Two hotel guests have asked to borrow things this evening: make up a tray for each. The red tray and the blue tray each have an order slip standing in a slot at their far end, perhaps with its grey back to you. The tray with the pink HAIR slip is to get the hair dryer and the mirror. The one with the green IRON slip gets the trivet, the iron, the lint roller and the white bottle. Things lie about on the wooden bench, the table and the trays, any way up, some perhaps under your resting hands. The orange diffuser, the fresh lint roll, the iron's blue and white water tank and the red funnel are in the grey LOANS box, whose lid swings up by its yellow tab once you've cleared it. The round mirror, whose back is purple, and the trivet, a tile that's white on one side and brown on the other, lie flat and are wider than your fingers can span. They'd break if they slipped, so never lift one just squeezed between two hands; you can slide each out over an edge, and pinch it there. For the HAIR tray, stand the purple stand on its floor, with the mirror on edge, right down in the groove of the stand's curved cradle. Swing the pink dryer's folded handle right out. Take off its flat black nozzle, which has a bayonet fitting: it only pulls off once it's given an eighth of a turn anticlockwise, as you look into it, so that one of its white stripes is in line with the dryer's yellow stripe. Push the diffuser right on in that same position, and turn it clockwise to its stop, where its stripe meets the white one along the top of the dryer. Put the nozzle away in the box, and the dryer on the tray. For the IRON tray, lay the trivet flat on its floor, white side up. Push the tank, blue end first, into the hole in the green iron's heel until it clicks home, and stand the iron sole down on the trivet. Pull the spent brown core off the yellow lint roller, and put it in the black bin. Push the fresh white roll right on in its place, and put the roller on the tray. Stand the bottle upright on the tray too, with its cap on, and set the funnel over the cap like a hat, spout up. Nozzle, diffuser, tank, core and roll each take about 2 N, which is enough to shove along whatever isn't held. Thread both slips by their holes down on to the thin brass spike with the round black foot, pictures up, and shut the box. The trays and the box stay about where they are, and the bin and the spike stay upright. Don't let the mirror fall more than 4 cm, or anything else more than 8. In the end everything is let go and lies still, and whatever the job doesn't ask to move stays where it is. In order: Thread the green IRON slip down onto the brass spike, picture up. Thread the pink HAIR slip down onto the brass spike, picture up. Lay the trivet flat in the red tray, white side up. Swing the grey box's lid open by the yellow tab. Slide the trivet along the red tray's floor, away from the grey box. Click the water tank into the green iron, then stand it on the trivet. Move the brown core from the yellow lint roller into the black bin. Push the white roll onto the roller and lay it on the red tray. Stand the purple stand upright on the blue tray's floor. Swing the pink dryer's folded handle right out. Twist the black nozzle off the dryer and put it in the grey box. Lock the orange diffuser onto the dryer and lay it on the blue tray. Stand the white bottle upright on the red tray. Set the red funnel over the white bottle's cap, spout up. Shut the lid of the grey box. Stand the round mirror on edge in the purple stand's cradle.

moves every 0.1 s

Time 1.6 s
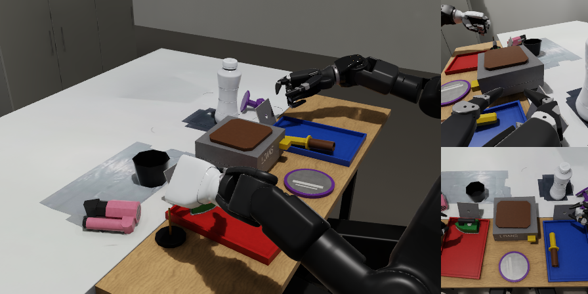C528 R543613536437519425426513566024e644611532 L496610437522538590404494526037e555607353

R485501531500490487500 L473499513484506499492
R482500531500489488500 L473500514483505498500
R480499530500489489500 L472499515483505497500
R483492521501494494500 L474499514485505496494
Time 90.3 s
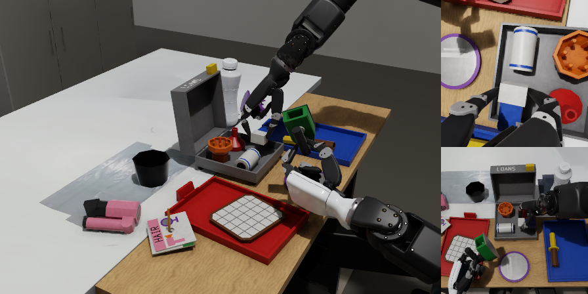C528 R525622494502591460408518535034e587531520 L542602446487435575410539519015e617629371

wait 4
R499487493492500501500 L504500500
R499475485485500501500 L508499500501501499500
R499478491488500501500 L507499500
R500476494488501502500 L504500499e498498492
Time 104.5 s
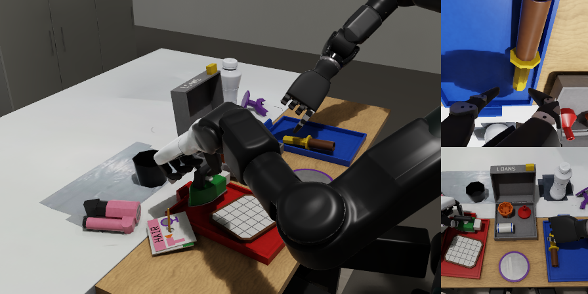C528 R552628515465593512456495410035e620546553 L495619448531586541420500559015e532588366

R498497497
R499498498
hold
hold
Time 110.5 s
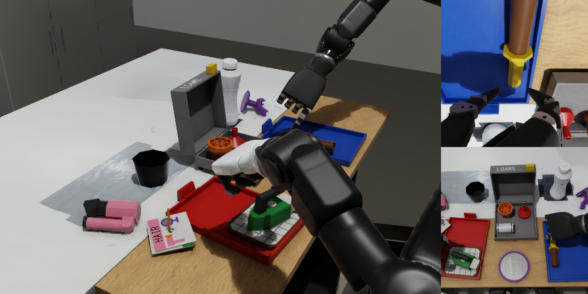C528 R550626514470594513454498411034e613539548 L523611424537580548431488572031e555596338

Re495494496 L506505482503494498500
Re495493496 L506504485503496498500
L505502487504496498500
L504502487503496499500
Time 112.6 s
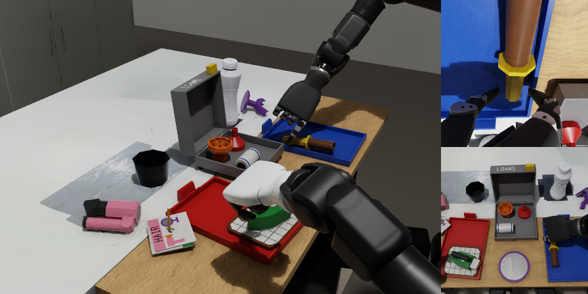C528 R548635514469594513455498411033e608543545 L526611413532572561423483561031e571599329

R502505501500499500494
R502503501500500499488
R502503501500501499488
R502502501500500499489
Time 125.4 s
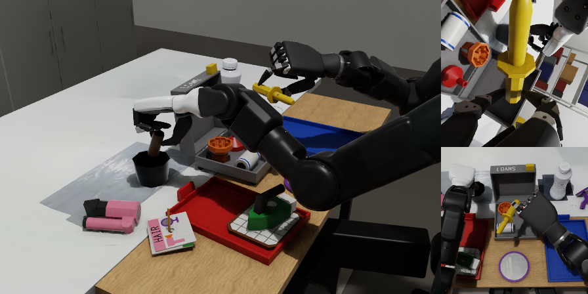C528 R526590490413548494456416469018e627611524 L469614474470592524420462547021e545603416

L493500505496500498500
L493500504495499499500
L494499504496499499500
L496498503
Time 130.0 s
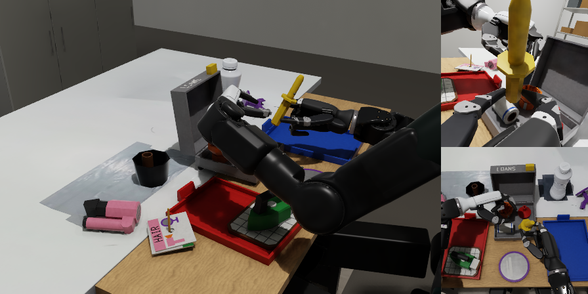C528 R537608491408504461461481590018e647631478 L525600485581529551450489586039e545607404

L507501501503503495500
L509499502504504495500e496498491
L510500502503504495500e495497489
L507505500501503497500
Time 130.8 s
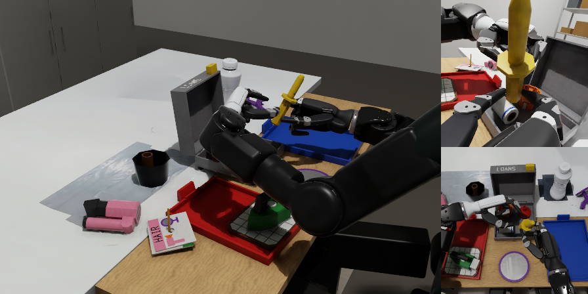C528 R537608491408504461461481590018e646631476 L531600487588515546456487589039e544607402

L501503500
L498500499
hold
hold
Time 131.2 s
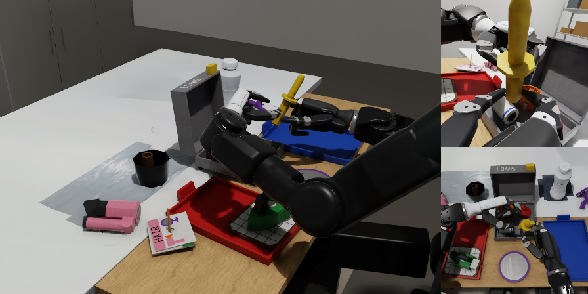C528 R537608491408504461461481590018e646631476 L532601486588515545457487589039e544606402

hold
L506500503
L512501505501499501500
L515501506
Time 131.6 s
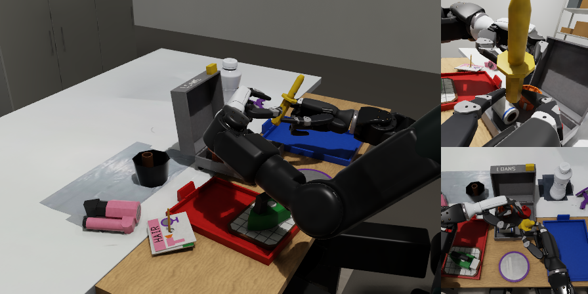C528 R537608491408504461461481590018e646631476 L533600487587516547455485588039e544607401

L514504506
L511503506
L510503505e501502497
L509502504e501501497
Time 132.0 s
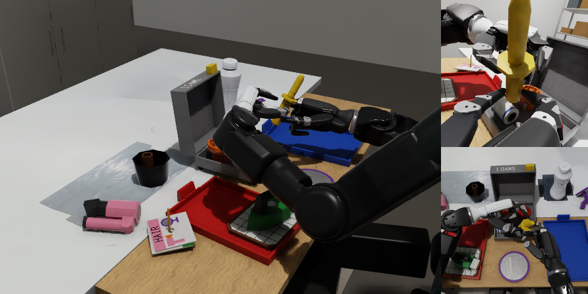C528 R537608491408504461461481590018e646631476 L537601490587516547456485588039e546609401

L508503502
L505502502
L506502503
L504501503500500499494
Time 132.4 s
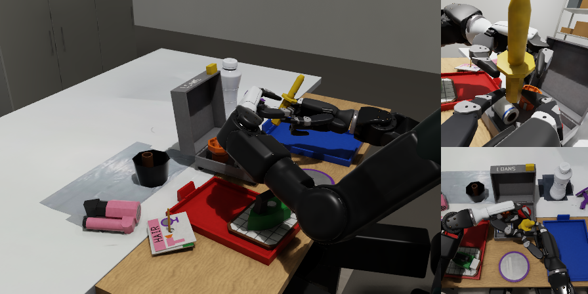C528 R537608491408504461461481590018e646631476 L539601490587516547455485588039e547609401

L502502501500500499494
L502501501500500500488
L502501501500500500488
L502501501500500500488
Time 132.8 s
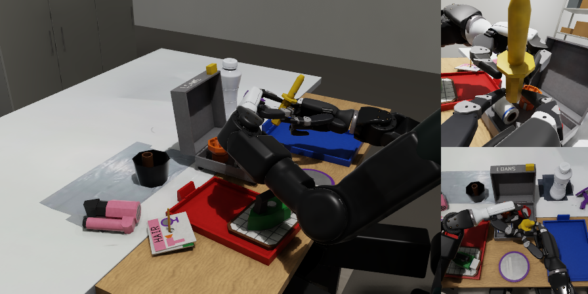C528 R537608491408504461461481590018e646631476 L539601490587516547455485588025e547610401

L502501501500500500488
L501500501499500500489
L501500501499500500492
L501500500500500500495
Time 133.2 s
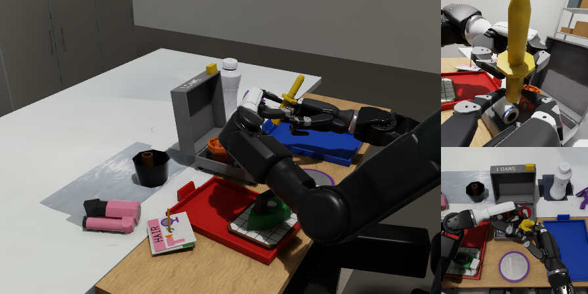C528 R537608491408504461461481590018e646631476 L539601490587516547455485588018e547610401

L500500500500500500495
L500500500500500500504
hold
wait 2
R500500500500500500527
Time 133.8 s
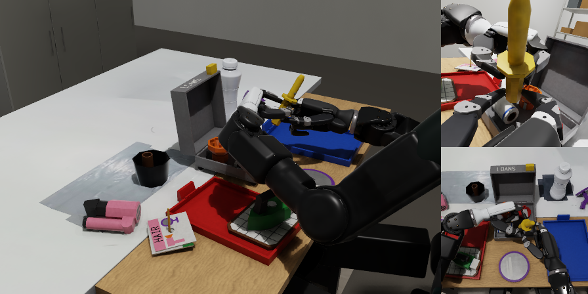C528 R537608491408504461461481590020e646631476 L539601490587516547455485588018e547610401

R500500501500500500527
R500500501500500500513
hold
R511500505
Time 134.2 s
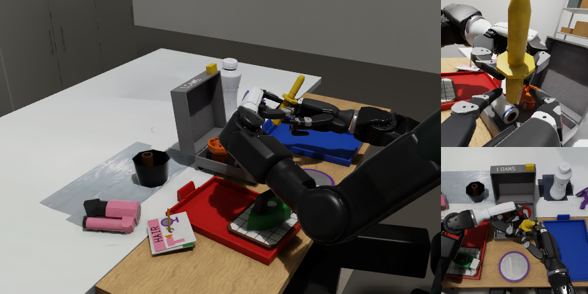C528 R537608491408504461461481590034e647631476 L539601490587516547455485588018e547610401

R521500510
R522499511500494501500 L496497494498498507500
R518499509499488501500 L491494489497495514500
R506497507500485501506e501499528 L488491485497493518500
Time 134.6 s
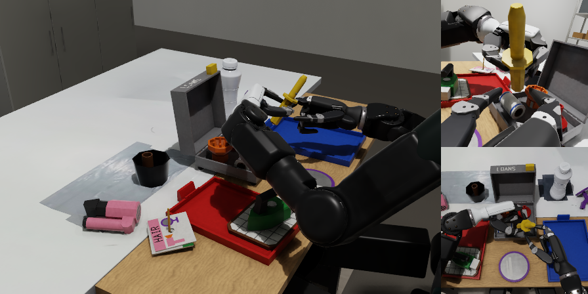C528 R544607493413501450451483585035e651631482 L538600489583527549454482587018e546609398

R497494504500484502506e490497530 L486492483497493519500
R490491501500482501500 L488493482496493518500
R488492499502481500500 L488493483496493518500
R487492503504483497500 L488492483496493518500
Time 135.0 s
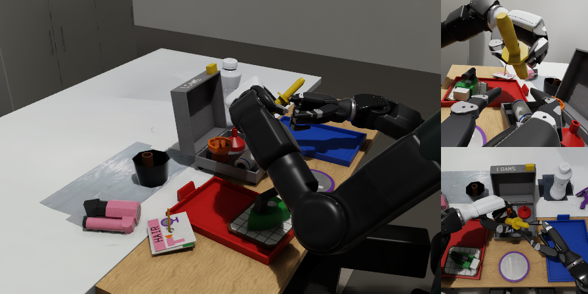C528 R541605491429499429430485570037e647629494 L533597483568549555451474583018e543607391

R486493502505484494500 L488492483496493518500
R486493502507485491505 L488492483497493518500
R485494502508486489505 L489493484497494518500
R486495501510489488500 L489493484496494518500
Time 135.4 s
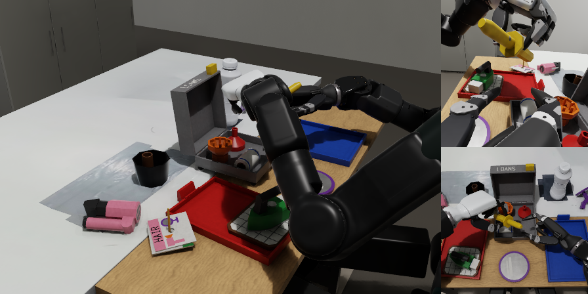C528 R537605490446513417416492553039e637624507 L529595477547566558451465580018e540604385

R486496501511491488500 L489493484496493518500
R487498501512493487506 L489492483496493518500
R487501502513495486506 L490493484496494518500
R485499493508498486506e444494443 L490493484495494518500e500499493
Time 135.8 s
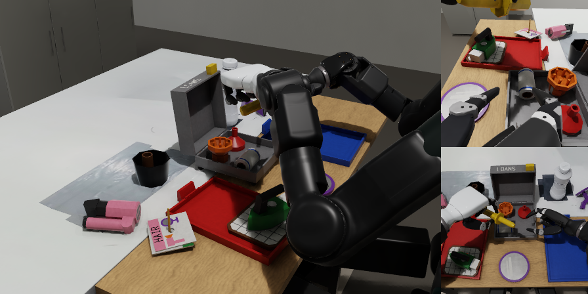C528 R534610496458543420412501547042e624619507 L524592471522579558453457577018e538601380

R482493474503496490505 L490494484495494518500e502502496
R482502479508496493500 L491492485497494517500
R488501493506499497500 L497496491498497510500
R495499497 L500500496499499503500
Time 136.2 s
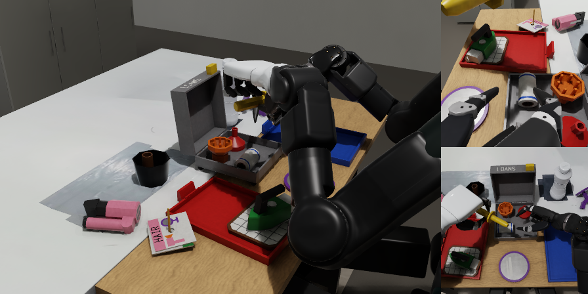C528 R529611490464552422410505544044e613616499 L521589467504583556457451575018e539602378

R498499499 L499502498e502503502
L499501498
hold
hold
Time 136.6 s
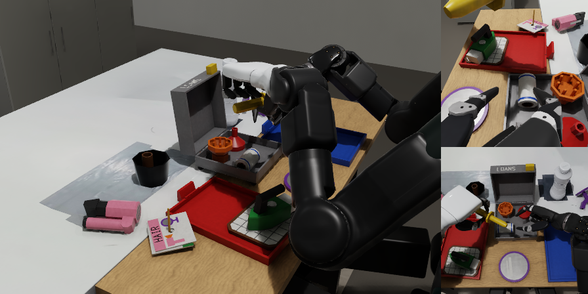C528 R529611490464552422410505544044e613616499 L520590466503583556456451575018e539602378

hold
R494508499505499497500
R489516499511499495500
R488516498513498495500
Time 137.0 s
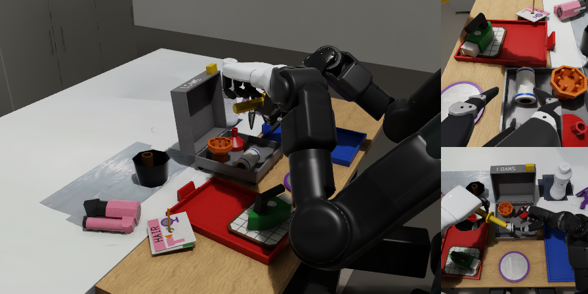C528 R526615489468560427410507544044e611615500 L520590466503583555456451576018e539602378

R489512497511498496500
R491509497509498497500
R494504499505499499500
R495503499504499499500
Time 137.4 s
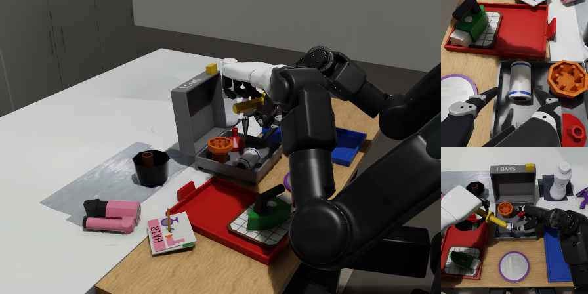C528 R524619489472568433410507543044e609612501 L520590466503583555456451576018e539602378

R495505500505499498500
R495505499505499498500
R495504499504499499500e494497493
R495505499504499499500e494498492
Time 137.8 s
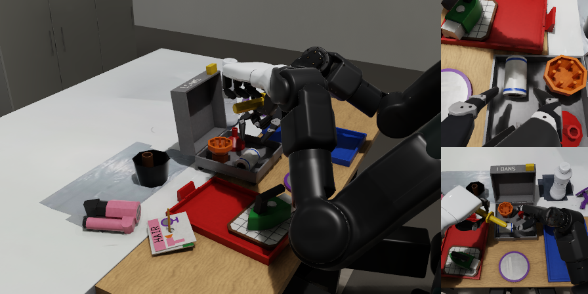C528 R522622489475574437410506544044e607611500 L520590466503583555456451576018e539602378

R495505495503499499500
R497503496
R499500498
hold
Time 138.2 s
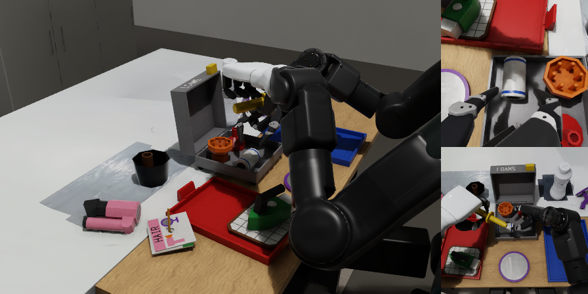C528 R521623488476575438410507543044e606611498 L520590466503583555456451576018e539602378

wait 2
R500507498501500500509
R500513496502501500509
R501515495501501500506
R502512496
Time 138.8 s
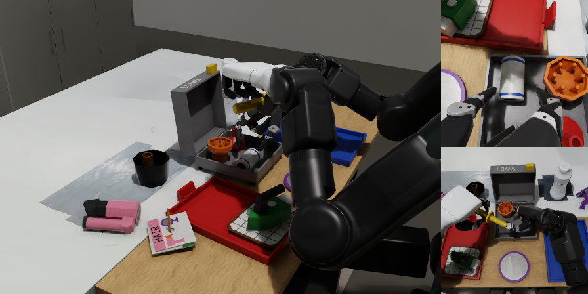C528 R520625487475576440410505544050e606612497 L520590466503583555456451576018e539602378

R502511497 Le503505505
R500510497 Le504505506
R500510497
R501510497e501503490
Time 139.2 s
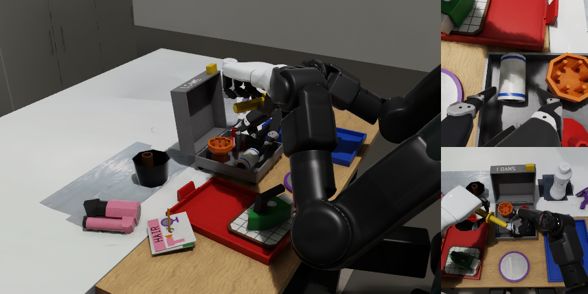C528 R520628487475577441410505544050e607613496 L521590466503583555456451576018e540603379

R501507498e501503491
R501507495
R500508496
R501506498499500500494
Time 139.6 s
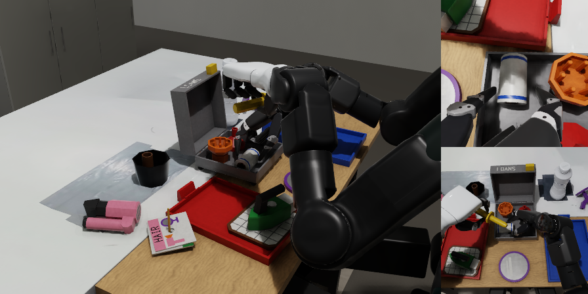C528 R520630485475576440410505544050e607613494 L521590466503583555456451576018e540603379

R501503499499500500494
R501502501499500500488
R500501501500500500488
R500501501500500500488
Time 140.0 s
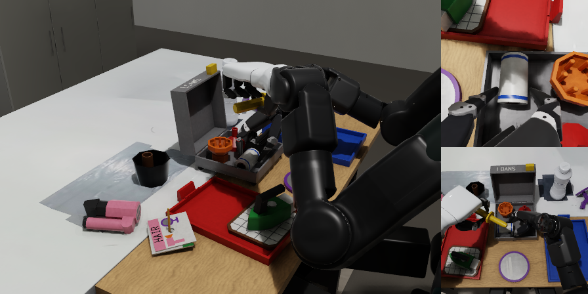C528 R520631485475576440410505544036e607613493 L521590466503583555456451576018e540603380

R500501501500500500488
R500501501500500500488
R500501500500500500494
R501501500500500500494
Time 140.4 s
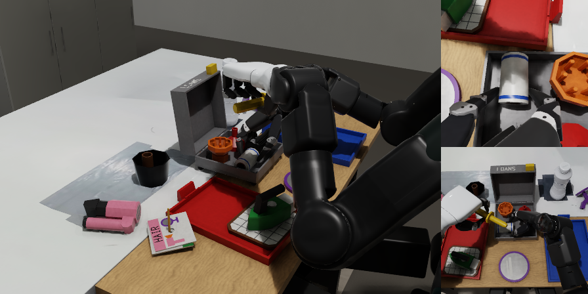C528 R520631485475576440410505544034e607613493 L521590466503583555456451576018e540604380

R501501500500500500494
R500500500500500500504
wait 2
L506502501504501493500
L513504501508501486500
L515506501510500483500
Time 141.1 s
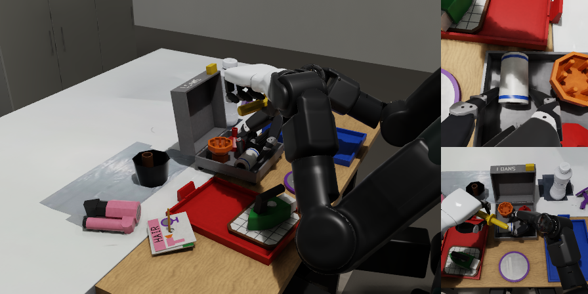C528 R520631485475576440410505544034e607613493 L523591466512579560452452573018e543607380

L515506501511499482500
R501497501 L516506501511500482500e527525507
R501494502499501500500 L516506500511500482500e530526510
R502483505 L517507501511500481500
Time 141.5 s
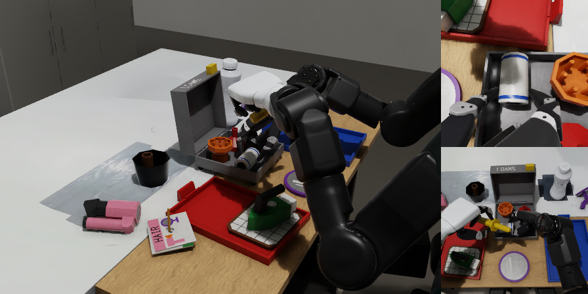C528 R521630485476576440410506544034e607613494 L529592467530564570441455567018e552615382

R502474507 L517508501511500481500
R503469507504498503500 L516507501511500482500
R503466505508494506500 L515507500511500482500
R505470503510490508500 L515507500510500481500e535519513
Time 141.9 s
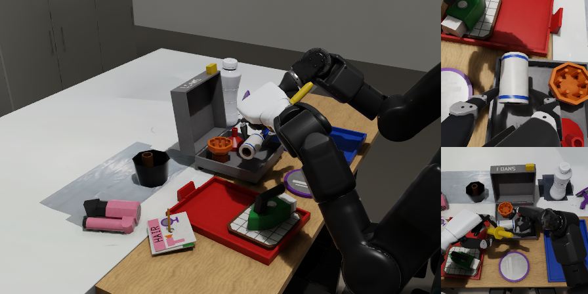C528 R523620486476578442408501539034e607612498 L536594467544545578432461561018e563622384

R508476506513489509500 L515507500510499481500e537519516
R509478507514488509500 L517505502511500481500
R510478504514487509500 L516506501511500481500
R509475504514487510500 L515507501511499481500
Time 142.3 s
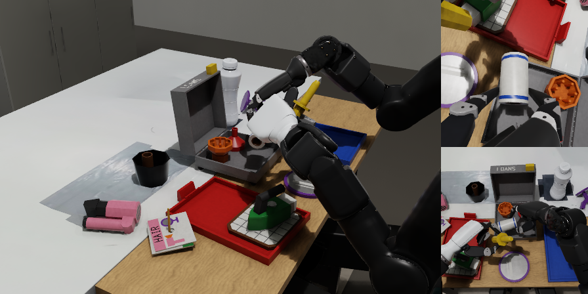C528 R526612486476584451404485521034e608609508 L542596467553522582424470557018e576628388

R509473503513487510500 L515507500510499481500
R510472502513487510500 L516507501510500481500e539509516
R510470502513487510500 L515507501511500481500e540507517
R510468501513486510500 L516506501512500481500
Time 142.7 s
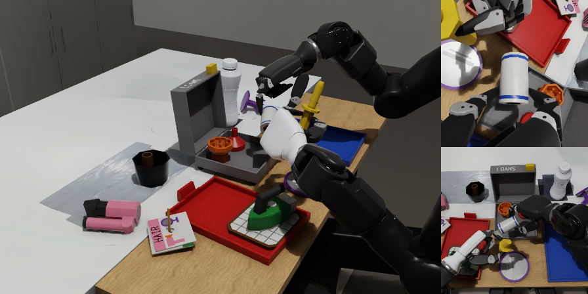C528 R530602484474587459404471499034e609604516 L548598468555497583418482554018e590631393

R509467500513486510500e497472534 L516506501511500482500
R509466499513486510500e496468534 L516507500510500482500
R508464502514488511500 L516506501510500481500
R508463502514488512500 L509504500506499488500
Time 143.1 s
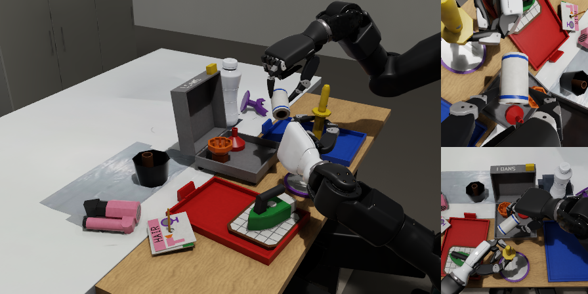C528 R535591482470590468411462476034e608595527 L554600468553474581416494553018e602632396

R509464497514487512500e495463527 L503503500503499495500e506501491
R509467496514487511500e496459528 Le497501486
R507467500515488511500 L501502499
R507468500515489511500
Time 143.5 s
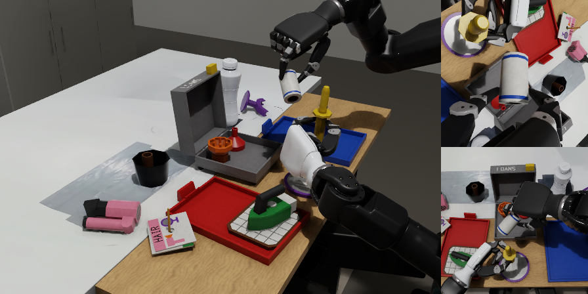C528 R538580480464590477422457454034e606583535 L555600468551471581415496552018e603632394

R508470496515488511500e498459520
R509473495515488511500e500456521
R508473500516489512500 Le494501490
R508475499515489511500 Le494501488
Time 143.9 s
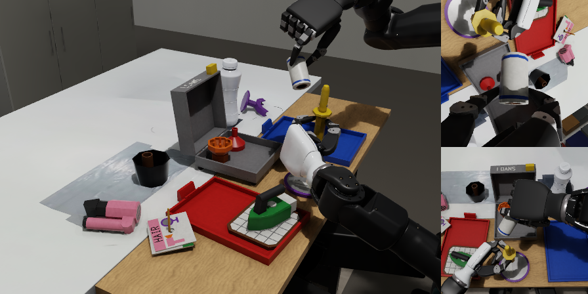C528 R542572478455589488437459434034e606570540 L555600468551470581415496552018e603632392

R508479496515488511500e502460513
R508482494515488511500e504458513
R509482499516489511500
R509482498515489511500
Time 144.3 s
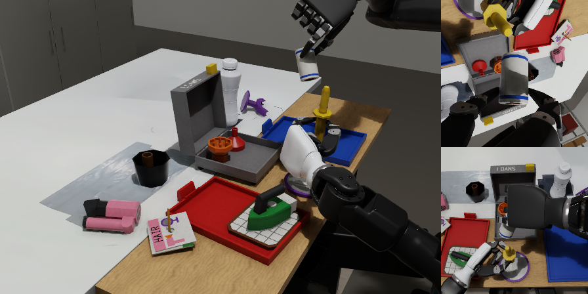C528 R546567475446584496454466418034e607558544 L555600468551471581415496553018e602632391

R509486495515489510500e504465507
R510490494514488510500e506464507 Le495500492
R510488496515488511500 Le495500491
R509490497515488511500
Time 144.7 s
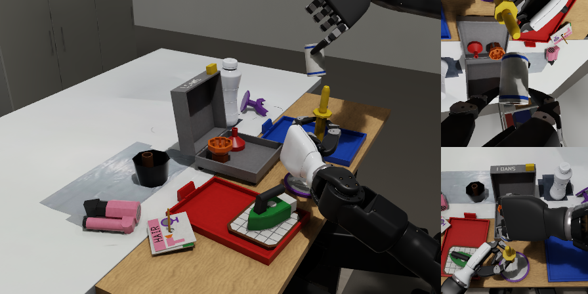C528 R550564473436577501472479406034e608548546 L555600468551471581415496552018e601632389

R510495494514487510500
R510498493512488509500e507475503
R509499494510490508500e508473504
R507496498509492507500
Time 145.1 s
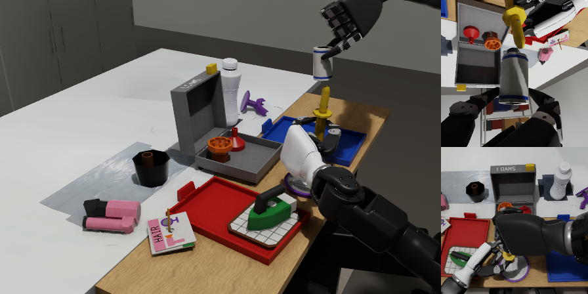C528 R553565470428570502489491401034e610542547 L555600468551471581415496553018e601632389

R506495498507493506500
R507499496507493506500e506481501
R507501495507492506500e506478501 Le496500495
R506498497507494505500 Le496500494
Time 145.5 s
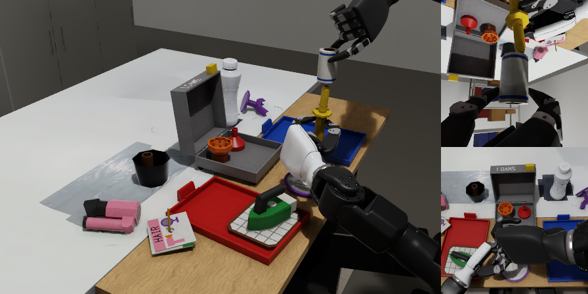C528 R556566469424565500500500400034e611537547 L555600468551471581415496552018e600632388

R502495499504497504500
R501497499
hold
hold
